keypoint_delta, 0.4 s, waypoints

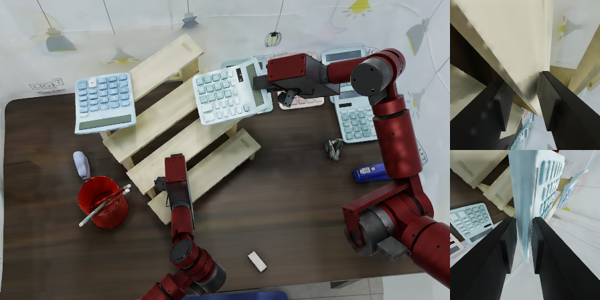R 81 944 509, -78 60 18, -63 -77 -13, 15. L -112 1107 384, -12 53 84, -8 -85 52, 26. Camera 1222, 0 93 36, 100 0 0

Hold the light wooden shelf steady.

R436466506502484542514492554 L500500500500506496499495503
